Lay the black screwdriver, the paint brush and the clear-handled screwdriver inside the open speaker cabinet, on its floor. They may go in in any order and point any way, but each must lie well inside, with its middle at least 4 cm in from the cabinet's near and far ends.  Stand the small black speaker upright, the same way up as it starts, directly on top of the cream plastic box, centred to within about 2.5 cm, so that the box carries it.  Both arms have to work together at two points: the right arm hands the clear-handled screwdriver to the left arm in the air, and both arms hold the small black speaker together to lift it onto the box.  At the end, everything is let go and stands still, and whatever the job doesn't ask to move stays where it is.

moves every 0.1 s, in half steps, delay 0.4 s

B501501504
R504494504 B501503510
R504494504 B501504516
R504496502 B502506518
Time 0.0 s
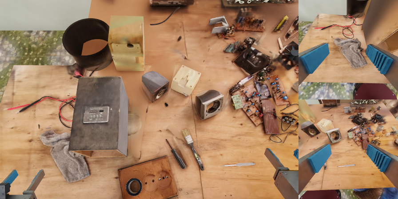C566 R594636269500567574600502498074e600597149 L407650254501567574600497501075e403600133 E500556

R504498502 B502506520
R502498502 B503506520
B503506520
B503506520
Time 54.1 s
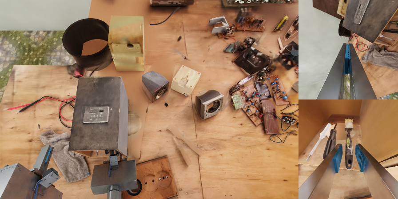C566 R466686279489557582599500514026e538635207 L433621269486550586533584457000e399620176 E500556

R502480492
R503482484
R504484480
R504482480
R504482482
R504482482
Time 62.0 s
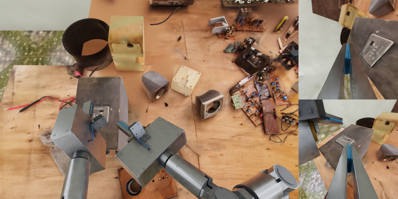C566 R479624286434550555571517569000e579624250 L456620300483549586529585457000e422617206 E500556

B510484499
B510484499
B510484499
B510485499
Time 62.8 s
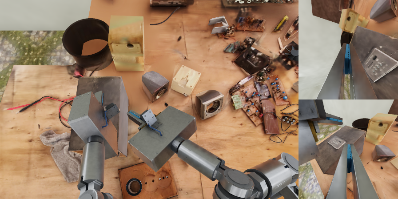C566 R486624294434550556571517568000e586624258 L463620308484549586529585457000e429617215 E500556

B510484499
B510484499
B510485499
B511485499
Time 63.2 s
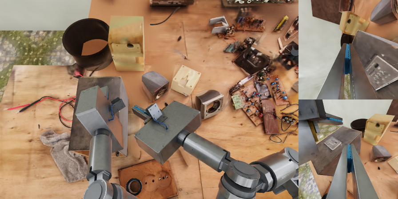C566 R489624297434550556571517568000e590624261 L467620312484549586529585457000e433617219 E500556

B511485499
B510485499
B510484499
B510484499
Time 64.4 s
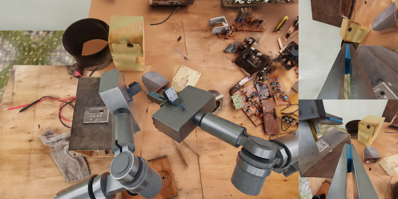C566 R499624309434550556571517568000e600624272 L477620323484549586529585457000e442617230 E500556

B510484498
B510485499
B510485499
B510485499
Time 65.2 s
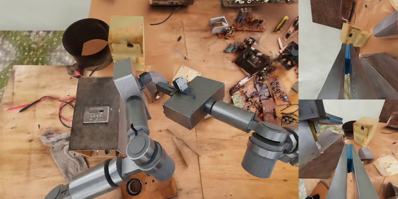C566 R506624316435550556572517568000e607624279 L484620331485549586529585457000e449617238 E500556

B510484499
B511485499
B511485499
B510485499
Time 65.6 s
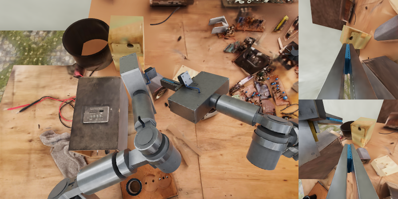C566 R509624320435550557572517567000e610624282 L487620334485549586529585457000e452617242 E500556

B510484499
B510484499
B510484498
B508489499
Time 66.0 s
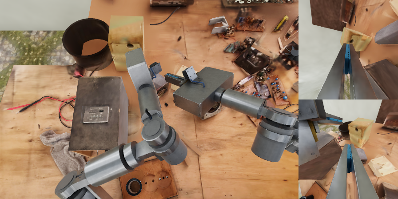C566 R513624324435550557572517567000e613624287 L491620339485549586529585457000e456617246 E500556

B505493499
hold
hold
hold
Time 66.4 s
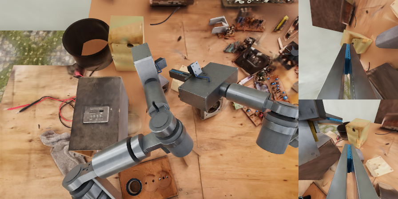C566 R516624327435550557572517567000e616624290 L494620342485549586529585456000e459617249 E500556

hold
L499514502499500498500e501510496
L496550507497498495500e505538483
L489596509496498493500e510572463
L483634502493498494500e514596444
L480658490491496495500e518602428
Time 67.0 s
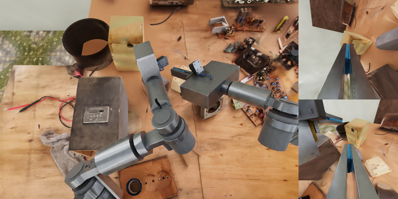C566 R518624329435550557572517567000e618624291 L495620343486549586529585456000e460619250 E500556

L480668476490498497500e521598419
L483658464491500502500e519586416
L488630461491500502500e517562430
L495580474493500502500e512536456
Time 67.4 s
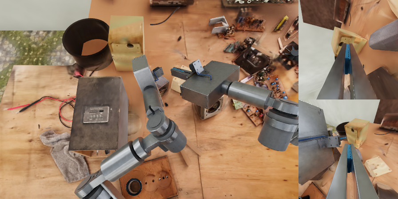C566 R518624329435550557572517567000e618624291 L493642344486552584533582454000e462632242 E500556

L497532489e507512483
L499506498
hold
hold
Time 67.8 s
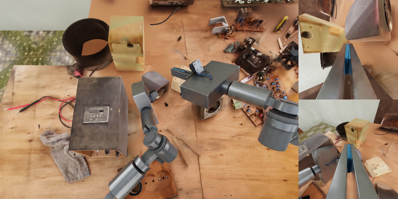C566 R518624329435550557572517567000e618624291 L490670338486557581533580449000e466648228 E500556

hold
R498508501499500498500e498498501
R490528506496496493500e498498501
R480552511493492490500e498496501
R475574516489490487500e498496501
R475590524485488486500e497494503
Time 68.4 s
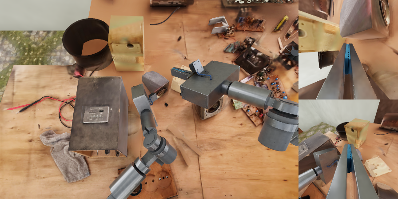C566 R518624329435551557572517567000e618624291 L490674337485558580532579448000e466649226 E500556

R477598531483490487500e495492503
R484598537482492489500e495492503
R492594545483496493500e495492503
R502586554484500498500e497492503
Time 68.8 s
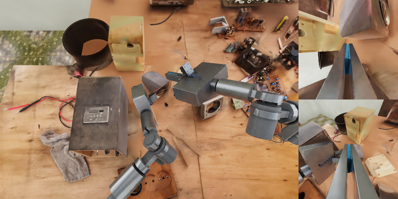C566 R514637332437560549570515570000e617623292 L490674337485558580532579448000e466649226 E500556

R510574563487504501500e497492503
R514558568491508504500e495492503
R521546568495508505500e497494503
R522534562496508505500e498496501
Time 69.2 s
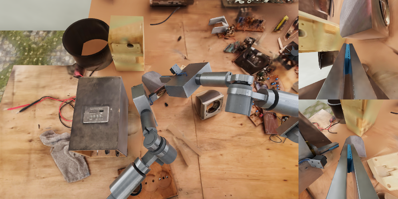C566 R511658341439570538567520571000e616621292 L490674337485558580532579448000e466649226 E500556

R520522549498508506500e498498501
R511510528499506504500e500498500
R504504509e498498499
hold
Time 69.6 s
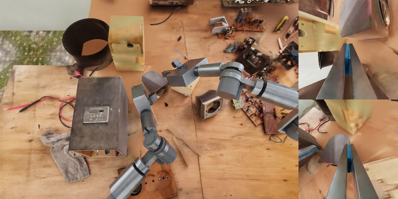C566 R515670355440571537570525567000e615620293 L490674337485558580532579448000e466649226 E500556

hold
hold
hold
R499506502 L500508500
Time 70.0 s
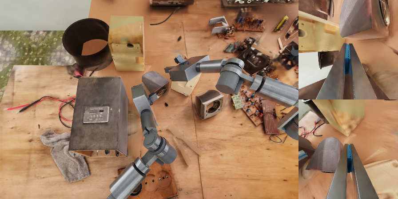C566 R517672360440570538572527564000e615619293 L490674337485558580532579448000e466649226 E500556

R499512502 L502514501
R499514502 L501514502
R499516502 L499514502e481498507
R498518499 L499518502e478498506
R498522499 L499522502
R497522497 L504522501
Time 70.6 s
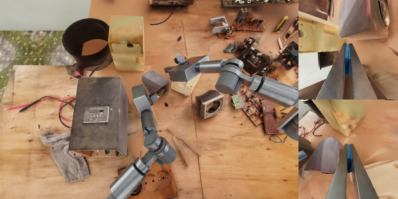C566 R517673361439570538572527564000e614620293 L490675337486558580532579448000e466649226 E500556

R495518495e491518489 L507518504
R492514492e491516489 L509512507
R487510486 L512508508
R489506489 L512504508
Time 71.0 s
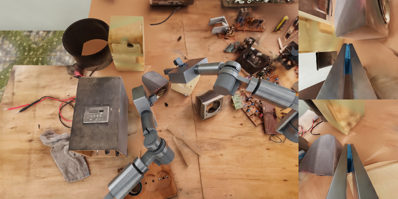C566 R516677361439570538572527564000e613621292 L490679338485558580532579448000e464649226 E500556

R491502489 L512500508
R491500489 L512500508
R489500489 L514500508
R489502489 L514500508e500490515
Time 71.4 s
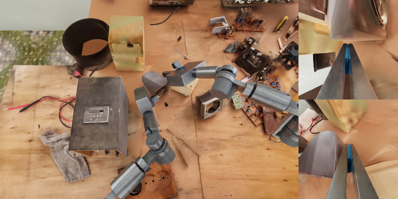C566 R515680359439570538572527564000e612623290 L492682339485558580532579448000e465648227 E500556

R489502489 L514500508e498490514
R492502490 L511498505
R496502493 L508498502
R495496495 L508494502
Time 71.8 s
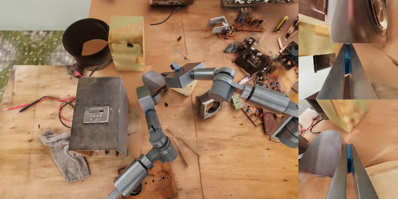C566 R514679358440570539572526564000e611624289 L493682340484558580532579449000e467647228 E500556

R493490494 L508488502
R493482494 L508480502
R495474495 L508474502
R495472495e499504498 L508470502
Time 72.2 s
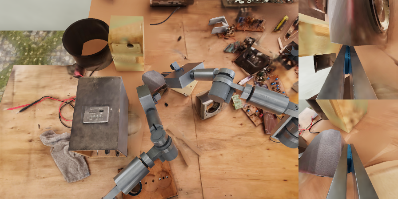C566 R514679358441570540573525564000e611624289 L493682341483558579532580448000e467645230 E500556

R495474496e497504497 L508470502
R493474494 L508470502
R493470496 L507470504
R495482496 L507480504
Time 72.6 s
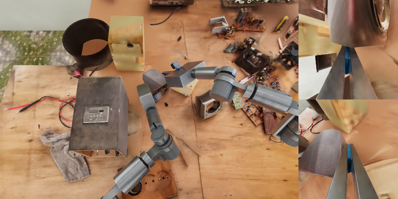C566 R514676357441571540573525564000e612623290 L493679341483559579532579448000e467645231 E500556

R495494495 L508492502
R495500495 L510496503
R495500496 L508496502
R493498496 L508496502
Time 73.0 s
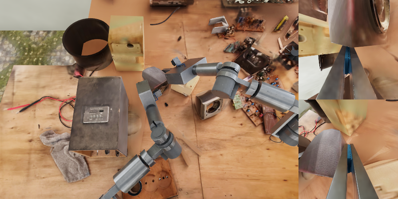C566 R514671358442571540573525564000e611622290 L493673341483559579532579448000e467644232 E500556

R493498494 L508496502
R493500494 L508496502
R495500496 L508496502
R495498496 L507496504
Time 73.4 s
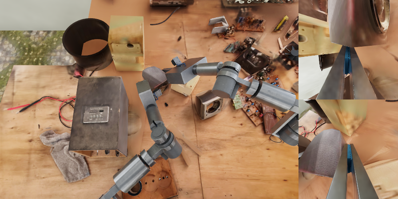C566 R514670358442571540573525564000e612622291 L493673341483559579532579448000e467644232 E500556

R493498494 L507496504
R495500495 L508498502
R495500495 L508498502
R495498496 L508496502
R493488496 L508484502
R493476494 L508474502
R495472495 L507470504
R495472496 L507470504
R495472496e492502498 L508470502
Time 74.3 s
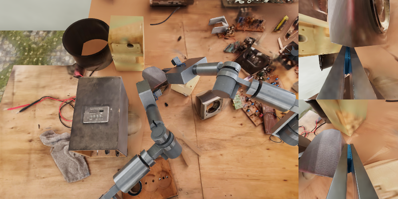C566 R514670358441571540573525564000e612622291 L493673341483559579532579448000e467644232 E500556

R493472494e491504495 L510468503e492488514
R493472494 L508470502e489486518
R493472496 L507468504
R493474494 L507470504
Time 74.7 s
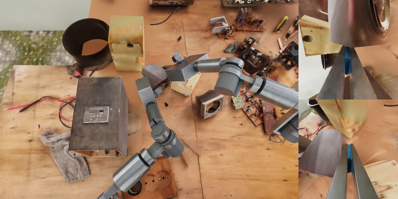C566 R514665358442571540573525564000e612620292 L493668341483559579532579448000e468643233 E500556

R495472495 L510470503
R503474497499504502500 L515472504503506497500
R507476496499506502500e497512495 L517472507503508497500
R514484495499510502500e499522489 L523480508502512499500e486486515
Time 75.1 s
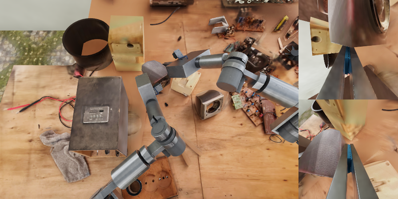C566 R514659358442571540573525563000e611619292 L493662341483559579532579448000e467640236 E500556

R518492495498512501500 L526486509501514498500e484488514
R520496495498512501500 L528492512501516498500
R522498496499512502500 L530496512502516499500
R522500496499514502500e502530486 L528498510502514499500
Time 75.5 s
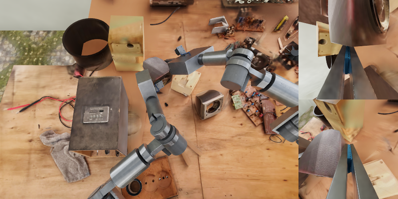C566 R516654358443570543576524561000e611619292 L495656342486559580531579447000e466638238 E500556

R522500496499514502500e497530482 L528496510501516498500
R521498493499514504500 L530496510501516498500
R520500495499512502500 L530496510502516499500
R519500497498512501500 L530496510502516499500
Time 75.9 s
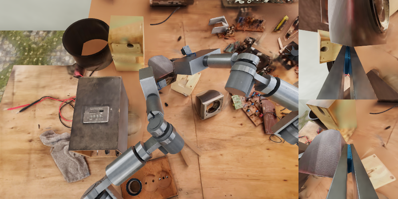C566 R522653358448570548581524553000e614622291 L499656344494559581525579444000e463637240 E500556

R522500496499514502500 L530498510501516498500
R522500496499514502500e494524484 L530496510501516498500
R520500495499512502500e492524483 L531496508501516498500
R518500495499512504500 L531496508501514498500
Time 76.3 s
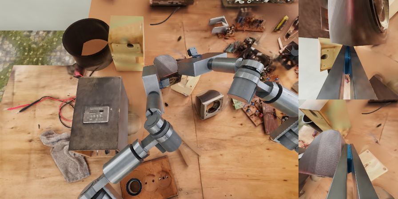C566 R528653358453570553586525544000e614627289 L503656346502559581520579442000e462635240 E500556

R519498497499512502500 L530498510501514498500
R519498497499514502500 L530496510502516499500
R519498497499514502500 L530496510502516499500
R519500497499512502500 L531498508501516498500
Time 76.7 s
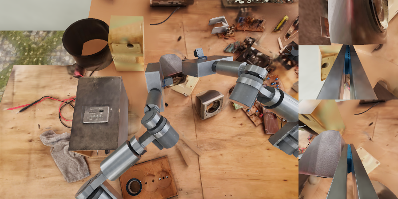C566 R533653357458570558590525536000e614630286 L508656348510559580514579440000e461634242 E500556

R519500497499512502500e493514488 L531496508501516498500
R519500497499514502500e491514487 L530496510501516498500
R518500495499514502500 L530496510501516498500
R518498497499512502500 L531496508501514498500
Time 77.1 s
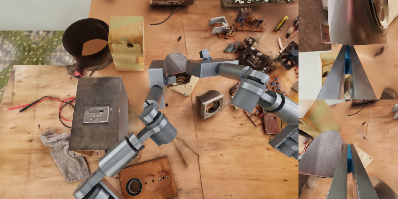C566 R539653357465570562594525525000e615632285 L513656350519559578507579439000e460632243 E500556

R519498497499512502500 L531496508501514498500
R519500497499512502500 L533496509501516498500
R517500498499512502500 L533494509502516499500
R517500498501514502500 L531496508501514498500
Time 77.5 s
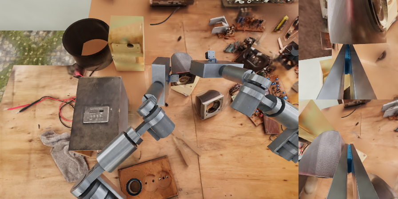C566 R545653357472570565596524515000e614634283 L518656352527560576501578438000e459628246 E500556

R517502498501514502500 L531498508501514498500
R509512498499508502500 L523508506501510498500
R501522498 L514518502
R495520496 L509516498
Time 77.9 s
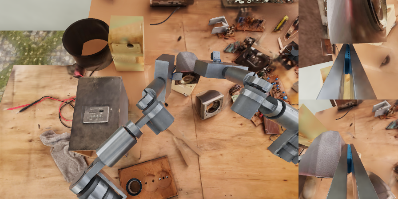C566 R549653357478571567597524507000e614635283 L522656354534560573495578438000e460625248 E500556

R494514498 L509510498
R494506500 L508504500
R492504498 L506502500
R499504498 L500502500
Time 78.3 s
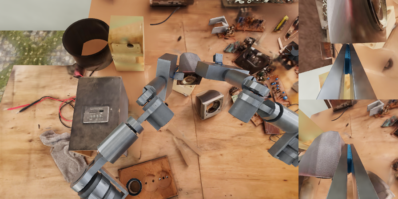C566 R553656356482570569597524500000e615637281 L526659356538560570491578438000e461622249 E500556

R506502500 L496502501
R510502501 L491500502
R514500502 L487500501
R520500501 L479500502
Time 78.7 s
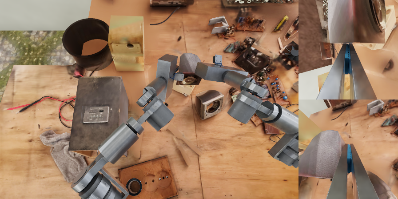C566 R553657356482570569597524500000e615638280 L526660356539559571491579439000e461623248 E500556

R527500501 L474498503
R518500501 L484500504
R514494502 L487494503
R516488502 L483488502
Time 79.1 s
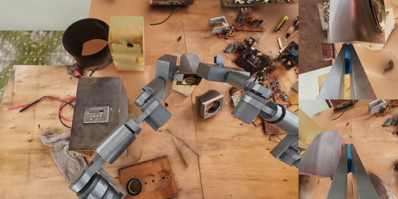C566 R554657356480570569596526502000e617639280 L525659356541558570491579439000e460623248 E500556

R518484497 L482484497
R516482488 L484482491
R508490492 L489490495
R508490492 L489490495500500500520
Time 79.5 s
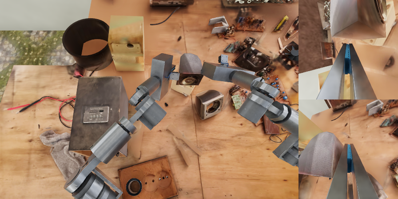C566 R558656356480570569596526502000e620639280 L522658356541558570491579439000e457623248 E500556

R512484487 L488484491500500500520
R507490491e495506495 L491490493500500500508
R508490492500500500520e495506495 L489490495500500500520
R512484487500500500520 L486484492500500500520
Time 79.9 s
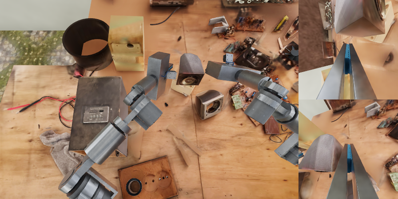C566 R560653355479569569596527502000e621639281 L519655355541558570491579440006e453623248 E500556

R507490491500500500509 L491488495500500500506
R508490492500500500540 L489488495500500500520
R512484487500500500540 L486484490500500500520
R508490492500500500517 L491490493500500500506
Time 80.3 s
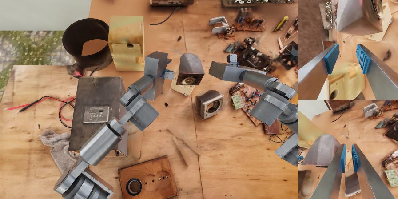C566 R562650352479570569596527502016e621640280 L517652353541558570491579440037e450623248 E500556

R507490491 L491490495
R511484489 L486482492e493506496
R508488492 L489488493e499508496
R508490492 L491490493
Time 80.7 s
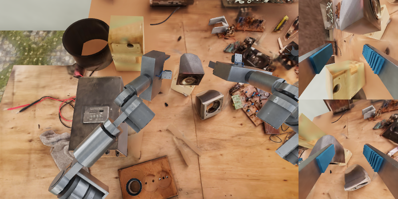C566 R564647350479569569596527502060e621639281 L515649352541558570491579440060e448623248 E500556

R511484489 L486484492
R508490492 L491488495
R502498499e491506495 L496498499
Re491506493
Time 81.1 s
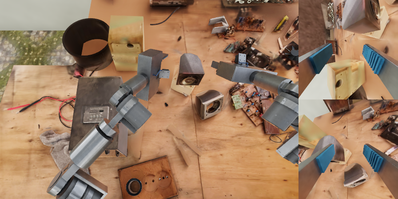C566 R566645349479569569596527502060e621639281 L513646351542558570491579440060e447624247 E500556

hold
hold
hold
hold
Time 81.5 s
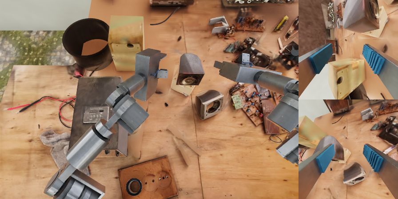C566 R567642347479569569596527502060e621639281 L511644350541558570491579440060e445623247 E500556

hold
hold
hold
hold
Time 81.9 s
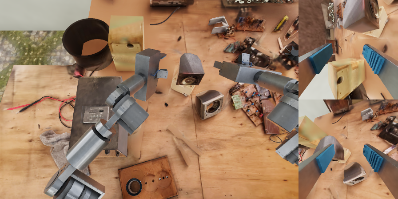C566 R567642347479569569596527502060e620639281 L511644350541558570491579440060e445623247 E500556

hold
hold
hold
hold
